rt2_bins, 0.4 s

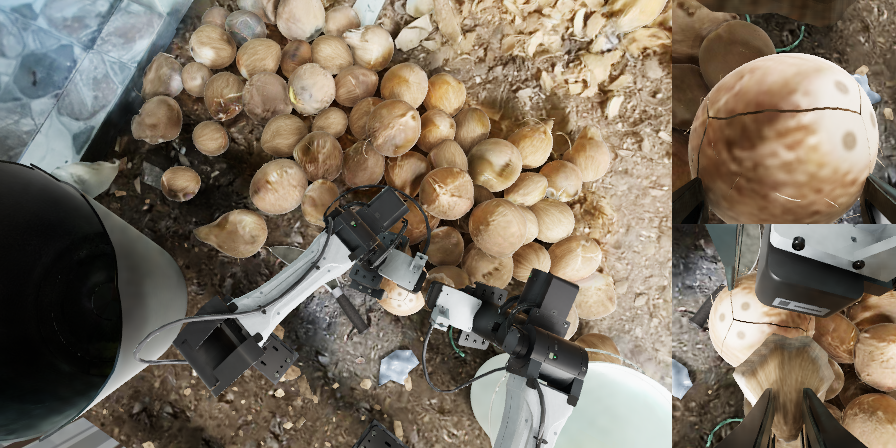R 314 -30 348, 0 53 -85, 92 32 21, 16. L 293 63 258, 3 -58 -81, -97 -20 11, 81. Camera 200 129 1099, 12 10 -99, 63 -78 0

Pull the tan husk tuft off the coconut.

0 138 116 133 146 134 124 111 129 136 131 122 113 131 152
